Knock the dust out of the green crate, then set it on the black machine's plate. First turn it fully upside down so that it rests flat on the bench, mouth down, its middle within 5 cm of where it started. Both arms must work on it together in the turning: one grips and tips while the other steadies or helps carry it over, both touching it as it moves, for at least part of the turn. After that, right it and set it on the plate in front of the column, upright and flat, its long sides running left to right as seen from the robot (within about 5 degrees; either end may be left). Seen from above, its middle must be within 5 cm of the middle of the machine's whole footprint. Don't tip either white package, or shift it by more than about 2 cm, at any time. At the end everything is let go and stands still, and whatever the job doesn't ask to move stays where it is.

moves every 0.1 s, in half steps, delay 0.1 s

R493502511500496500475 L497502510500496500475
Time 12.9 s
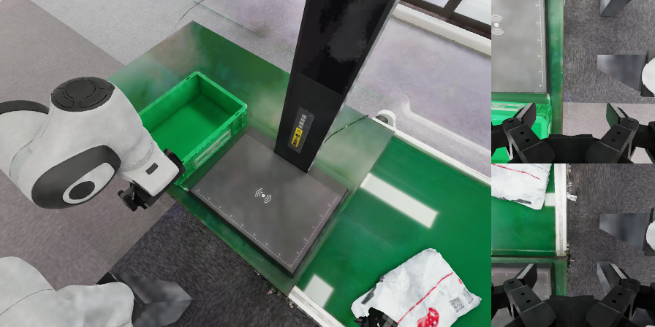C563 R553643230500600501438501422084e478560137 L455643307500600500438500421084e382560214

R485504519500494497475 L496506518500494500475
R468512543500486497478 L492510542500486497477
R452518565501480494493 L487518561500478497493
R452520565499480496500 L486520564499478498500
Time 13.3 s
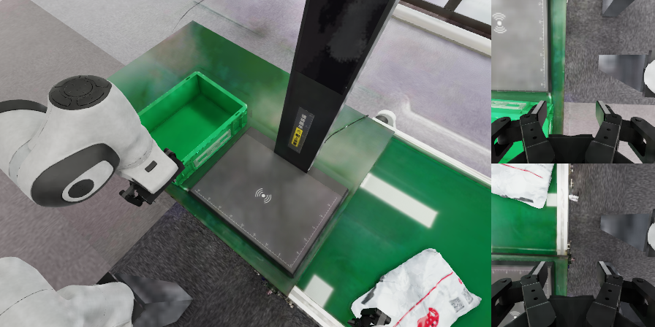C563 R551643234502600502442503419060e479560137 L455643310502600501441502419060e383559215

R447528572500478497500 L486524569497476500500
R445532576500478497500 L487524574498474501500
R443532583500478497500 L487524581498472501500
R452528568499482498500 L489520567498478501500
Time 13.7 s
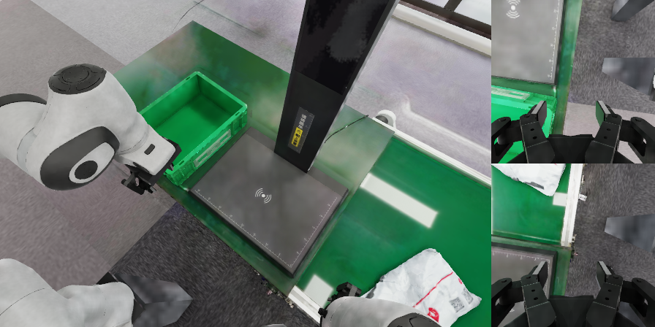C563 R543646243506600503452506412060e481558139 L452646319504600501451503413060e387557219

R450528569499482498500 L487522568498478501500
R449526575499482498500 L487522571498476501500
R444526584499480498500 L486524579498474501500
R450522572498484501500 L486520567498478501500
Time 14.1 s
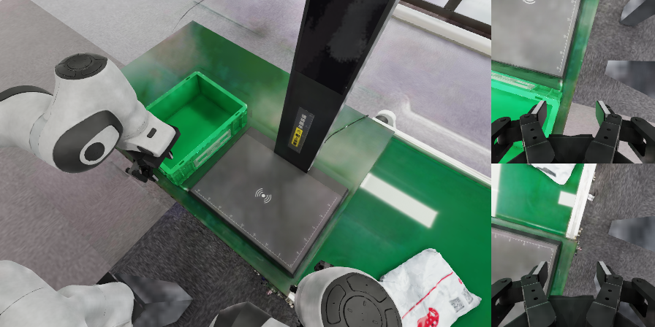C563 R537648252510599504462507408060e484556143 L451648328505600501460503408060e392554225

R449524575498482501500 L486522569498478501500
R447526579499480498500 L485524572498476501500
R442528585499478498500 L486524579498472501500
R451526571499482498500 L488522565498478501500
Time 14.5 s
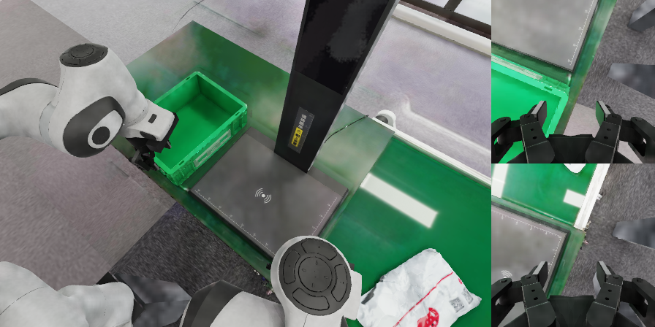C563 R528651264511599505473508404060e488554150 L448650339506600502472503404060e397552233

R453526572498482497500 L488524570497476500500
R452526575498480497500 L490524571499476498500
R448528583498478494500 L487526578499472498500
R458524570498482494500 L492522565499478498500
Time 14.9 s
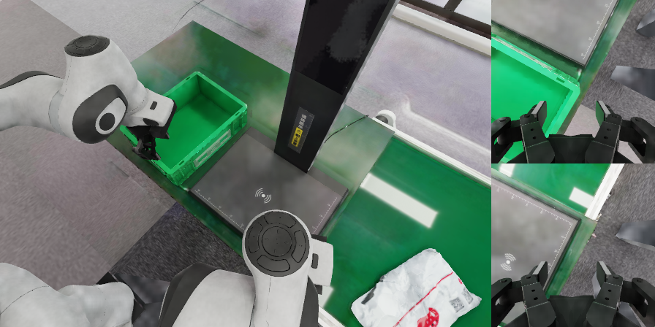C563 R522653272512599507482509402060e490553156 L446653347506600503480504402060e400551240

R455526573498480494500 L492524567498476497500
R455528576498480494500 L493524569498474497500
R448528583497476492500 L492526577496472495500
R456526570498482494500 L495522565496476495500
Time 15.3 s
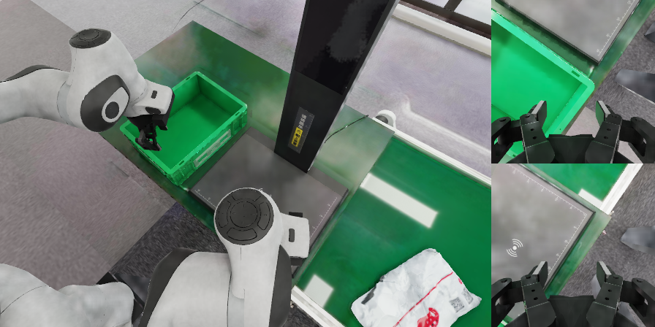C563 R514656282515599508494509401060e493552166 L443655357506600504492504400060e403551248

R452528575498482494500 L494524568496476495500
R452530578498480494500 L494526571498474494500
R447530585498478494500 L493526579498472494500
R455528573499482496500 L495524565498476494500
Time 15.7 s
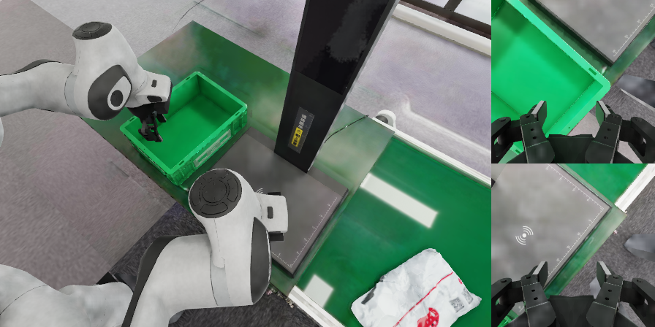C563 R508658292518598509505509401060e496552175 L441657366507600505503504400060e406552255

R452528575499482496500 L494524568496476495500
R450530579499480496500 L494526571498474494500
R445530586501476494500 L493526579498472494500
R451528574499482496500 L494524568499476496500
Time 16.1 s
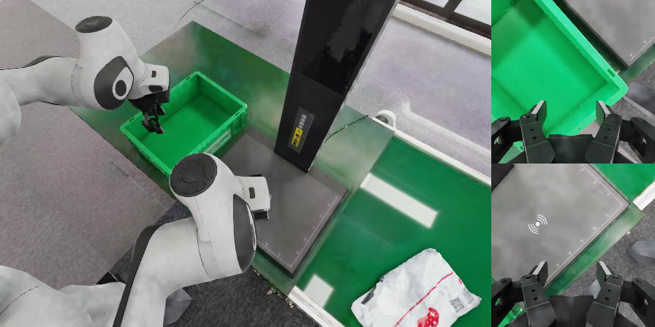C563 R501660301520597512516509402060e499554184 L440660375508600505514504401060e409554263

R449530575499482496500 L493526569499476496500
R447530579499480496500 L494526573499474496500
R445530586498478494500 L493526579498472494500
R453526572499482496500 L493522566498476494500
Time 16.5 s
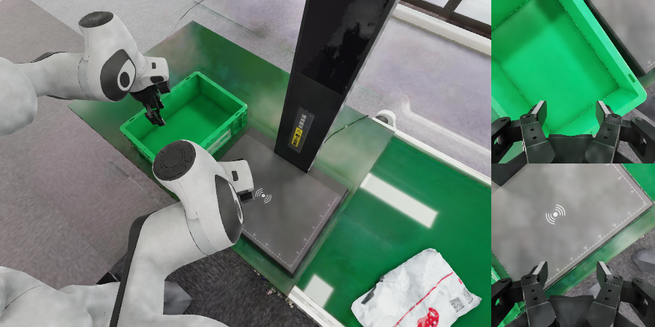C563 R495662310521597515525509404060e502556192 L438662382508599506523504403060e411556269

R451528574496482495500 L493524572498476494500
R451530574497480492500 L491526573498474494500
R446530580497478492500 L491528580498472494500
R453526567497482492500 L493524566499476496500
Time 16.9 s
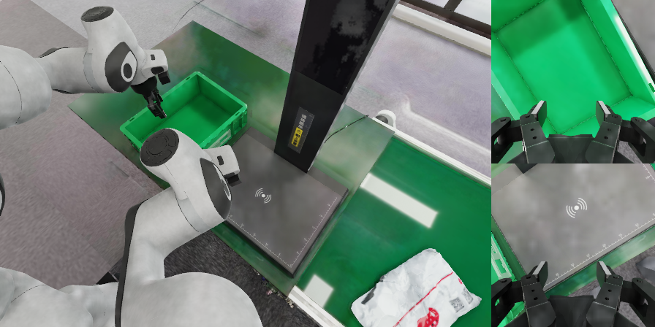C563 R487665321521596518537509408060e504561203 L436664393510599508535504406060e413559278

R451528571495482494500 L494526571499476496500
R452528575497480492500 L494526573499474496500
R448528583497478490500 L491526580498472494500
R458526570497480492500 L492524567498476494500
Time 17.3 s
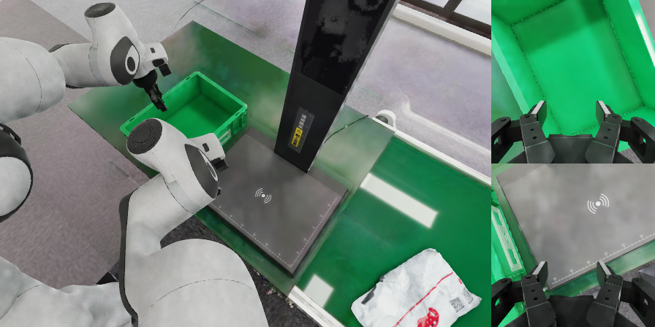C563 R480667329522595520544508411060e504565211 L434666401510599509543504410060e415563284

R457530574495478491500 L491526570498476494500
R457530579495476491500 L490526571498474494500
R452530585497474490500 L490526579498472494500
R460526572497480492500 L492522565496478495500
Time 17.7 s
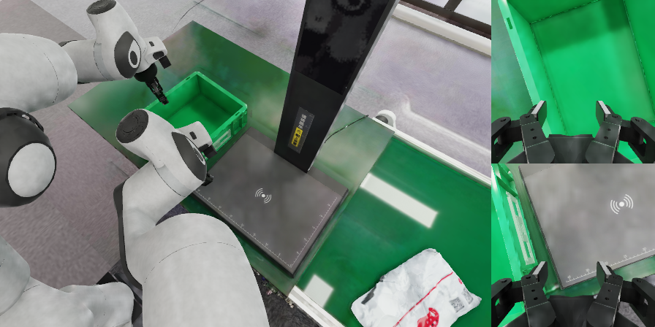C563 R472670339523595522555507417060e502573220 L432669411510599511554504416060e417568292

R457528574497478490500 L493524566496478495500
R456530577497476490500 L493526569495476494500
R454528584497474490500 L491526573495474494500
R460526572497480490500 L492524565495476494500
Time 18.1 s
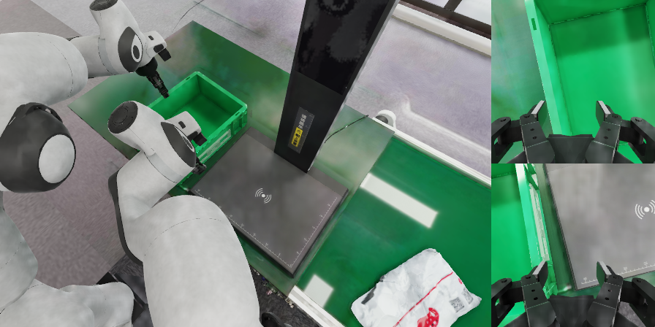C563 R466672347523594524562505422060e499580227 L430671419510599512562503421060e417573297

R464526568498482491500 L493522559496478495500
R470524562498484491500 L496520554496482495500
R473522557498484491500 L498518547496484495500
R478518550498486491500 L498516540496486495500
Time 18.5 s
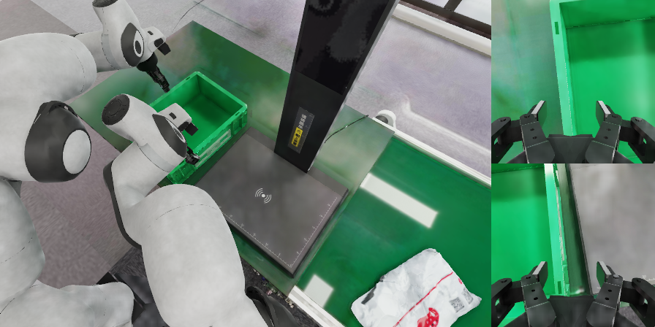C563 R461675355523594526568504427060e496587233 L429674427510599513568503427060e418579303

R482516542498488491500 L499514534496486495500
R485516537499490493500 L499514528496488495500
R492512526498492494500 L502510519496490495500
R494512522498492494500 L502510516496492495500
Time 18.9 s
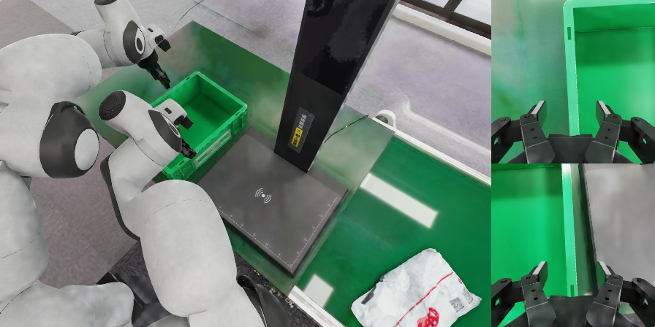C563 R458676360523593527571503430060e493593236 L428675431510599514571503430060e418582306

R494512522498492494500 L501510514496492495500
R492512522499492493500 L499510516496492495500
R490512523499492493500 L499512518496490495500
R492512519498494491500 L499512516496492495500
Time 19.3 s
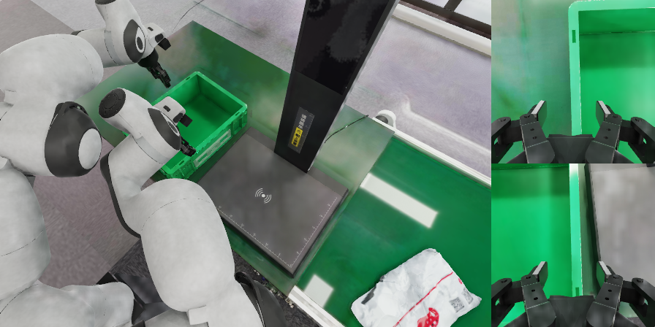C563 R457676362523593528573503432060e492595237 L428675432510599514573502431060e418584307

R497512515498496494500 L501510512496494495500
R500510513498496494500 L503510508496494495500
R501508512498496494500 L504508505496494495500
R503508508498496494500 L504506502496496495500
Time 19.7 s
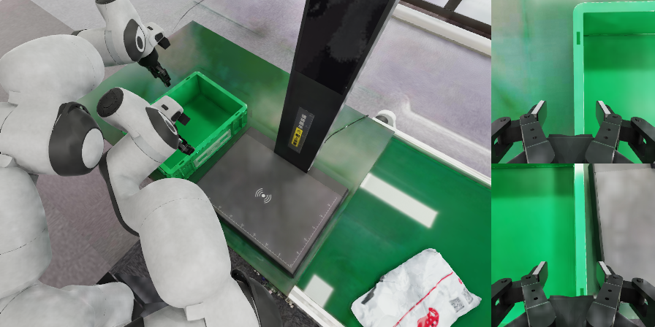C563 R456677363523593528574502433060e491597238 L427675433510598514573502432060e418585308

R502508506498498494500 L504506502496496495500
R499508506 L501506502
R499506506 L500506503
R498504504 L500504503
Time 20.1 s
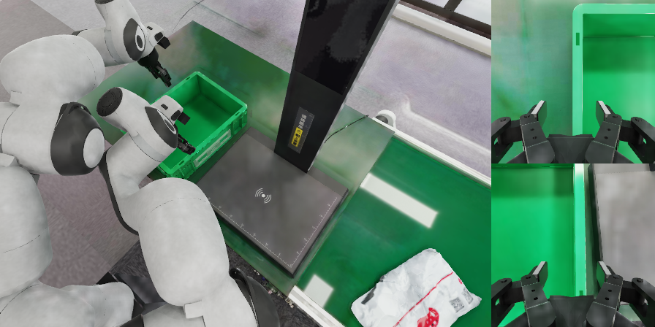C563 R456678363525593527574500433060e490599238 L428676434512598513575500433060e418586309

hold
hold
R503496498
R503498498
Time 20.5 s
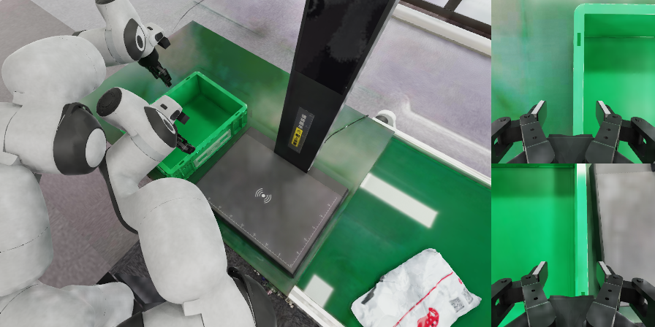C563 R456678364525593527574500433060e490600239 L428676434512598513575500433060e418587309

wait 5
R505506496 L502506496
R506512495 L504514495
R513532497 L507536492
R518552496 L511556489
R520570502 L517574492
R519578508 L519580498
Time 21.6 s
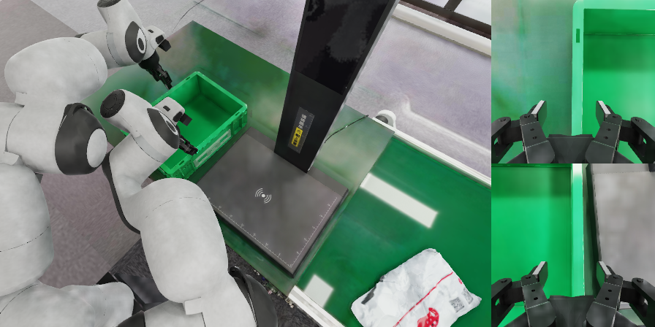C563 R459683364526593526574498433060e490601239 L428683433512599511575498434060e418589310

R514574512 L518574501
R507552509 L514550502
R503540510 L511538504
R500530513505500504500 L509530505
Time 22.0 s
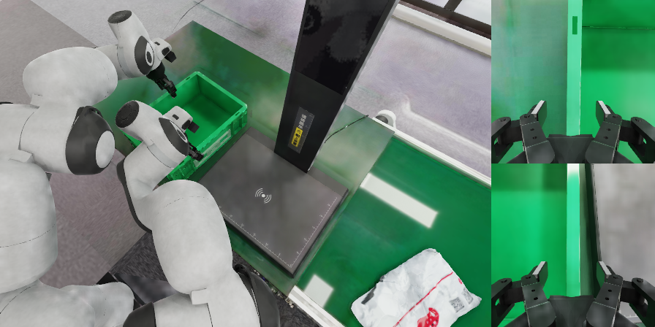C563 R462692364526593526575497434060e491604241 L430691432512599511575498434060e419592312

R501526514505500504500 L511528507
R499526516505502504500 L511528507
R499528516504502505500 L511528507
R497524515504502505500 L511524507
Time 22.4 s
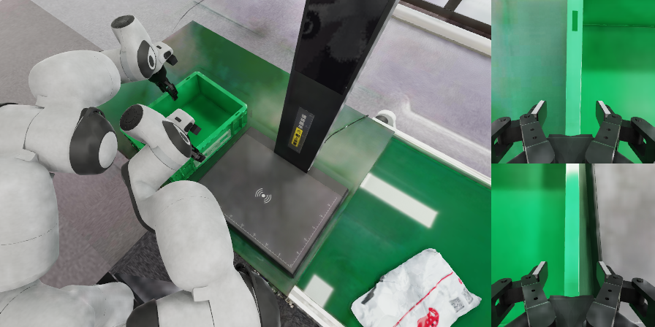C563 R463695364527593526575497434060e491606241 L430694432511599511575498434060e420593313

R496522518505502504500 L510522510
R498522520506502505500 L510520510506504501500
R498520520506502505500 L510520510506504501500
R496518518505502504500 L510516510506504501500
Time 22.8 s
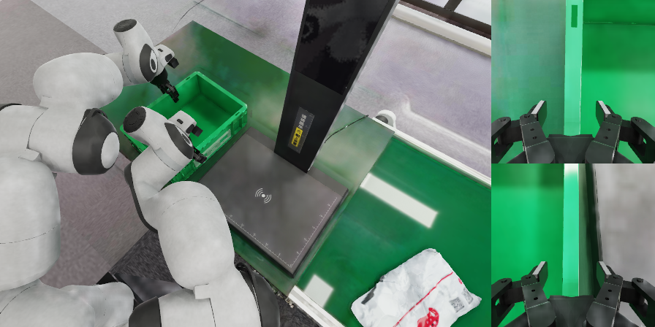C563 R463697365526593526575497434060e491607242 L430697432511599511575499434060e420594313

R495512516505502504500 L510512510
R494508515505502504500 L509506511
R494506515505502504500 L509504511
R493506513505502504500 L507504509
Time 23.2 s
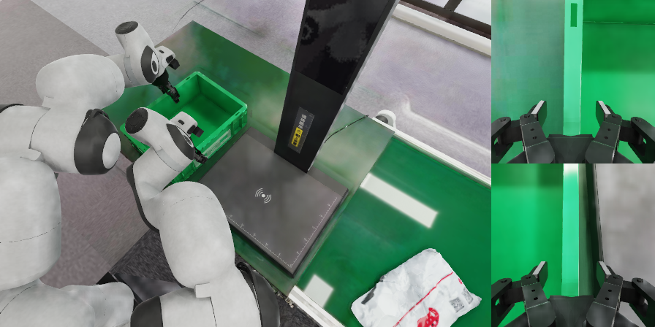C563 R463697365526593526575497434060e491608242 L431697433511599512575499434060e420595314

R493506513505502504500 L504504505
R494506512
R495506509
R496504505
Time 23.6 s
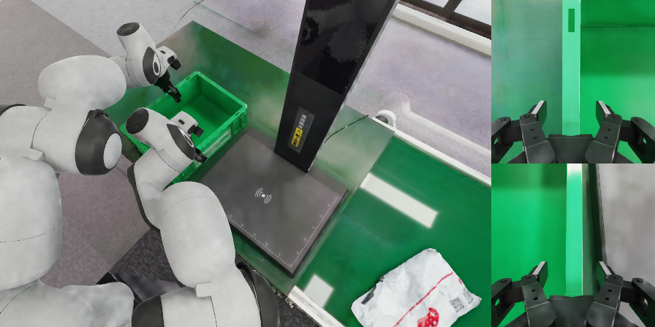C563 R463698367525593527575499433060e491609242 L431698434511598513574500433060e420595314

R497500502
hold
R497496500
hold
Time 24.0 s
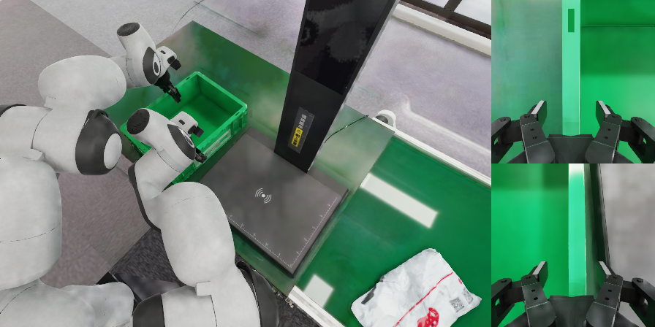C563 R462698367525593528574500433060e491609243 L432698434511598513574500433060e420595314

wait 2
R502500496
R502500496
R502500496
R502500496
R502500496498500501460 L500498500499500498460
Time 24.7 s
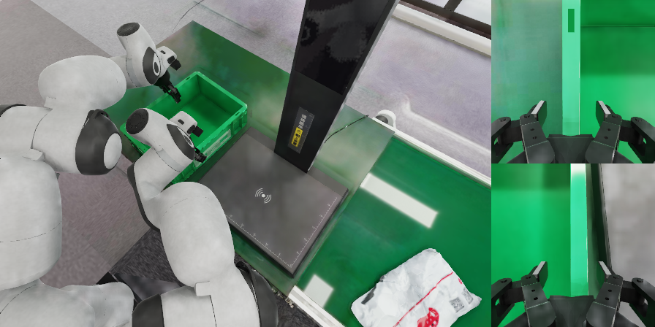C563 R462698367525593528574500433060e491609243 L431698434511598513574500433060e420595314

R502500496498500501460 L500498500499500498460
R502500496498500501460 L500498500499500498460
R502500496498500501460 L502500499499500498460
R502500496500500500473 L503500498499500498473
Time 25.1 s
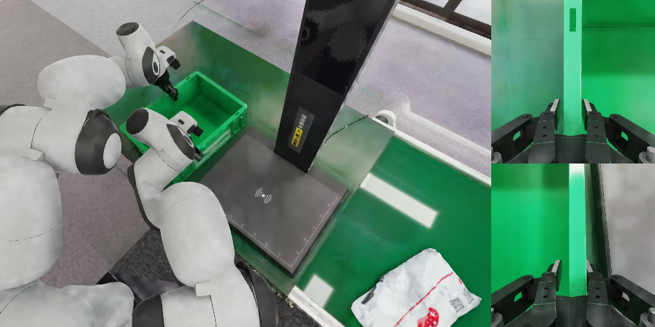C563 R463698367525593528574500433016e491610243 L431698434511598513574501433017e420595314

R499500498500498500484 L503500498499500498483
R504498495497500500493 L498496507501500502491
R504494495499500498493 L496494508504498502493
R504494495499500498493 L496494508504498502493
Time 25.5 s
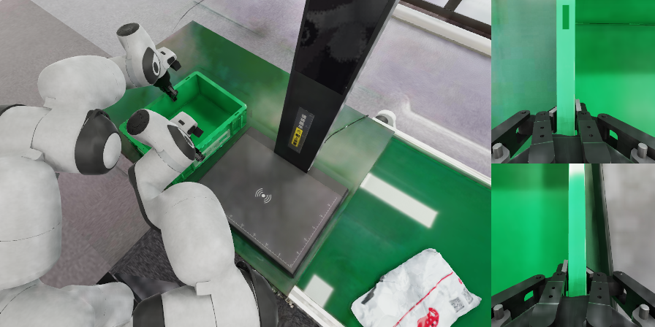C563 R462699367524593528574501433007e491610243 L432699433512599512574499433007e420595314

R504494495 L496494508504498502493
R504494495 L496494508
R504494495 L496494508
R504494495 L496494508
R504494495 L496494508
R504496495 L498494507
R504498495 L496494505
R504500495 L494496505
R502500493 L494496505
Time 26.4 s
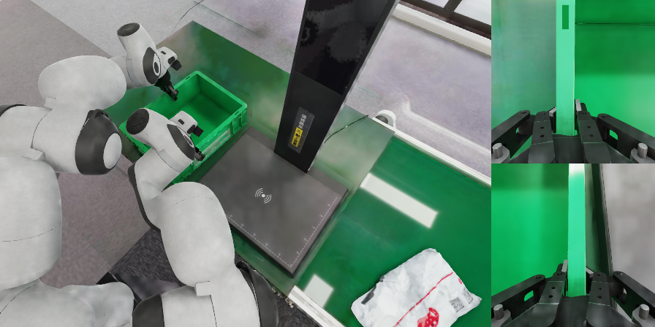C563 R462698368525593529574501433007e491609242 L432698433512598512574499433007e420595314

R502500493 L494496505
R502500493 L494496505
R502494496 L492488506
R500488497 L492482509
R502474506500498497493 L491464515504498499493
R503460513504498495493 L490444523508496497493
R511446527510496487493 L490420533515494491493
R517438538518494481493 L491402540521492484493
R527438548526492475493 L494394545530490477493
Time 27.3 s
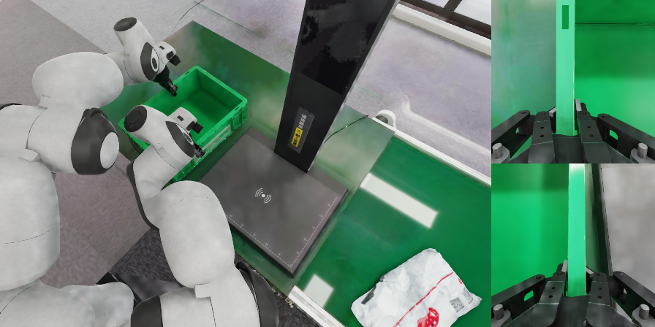C563 R464690372528589535576502435007e490608242 L433689437516597518575500434007e419591312

R533444553531490471493 L494392545535488473493
R525464539524492476493 L493420533530492477493
R527468538526492475493 L492422532530490477493
R529466541528492473493 L493420531533490474493
